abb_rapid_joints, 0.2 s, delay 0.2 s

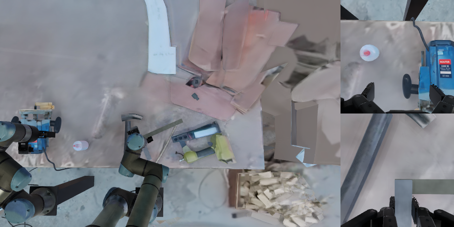R joints 73 -100 144 -134 -90 140, 331 -265 56, -1 0 -100, 41 -91 -1, 27. L joints 53 -108 118 -101 -90 -37, 365 196 247, 0 0 -100, -1 100 0, 87. Camera 315 -424 1397, 14 0 -99, 1 -100 0
T_ROB_R: MoveAbsJ [72.8,-99.6,143.6,-133.6,-89.8,139.6], vmax, fine, tool0;
T_ROB_R: g_MoveTo 27.0;
T_ROB_L: MoveAbsJ [52.9,-107.9,117.8,-100.6,-90.3,-36.5], vmax, fine, tool0;
T_ROB_L: g_MoveTo 87.1;

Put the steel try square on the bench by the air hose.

T_ROB_R: MoveAbsJ [73.8,-101.3,146.4,-135.3,-90.1,142.5], vmax, fine, tool0;
T_ROB_R: g_MoveTo 0.0;
T_ROB_L: g_MoveTo 87.2;
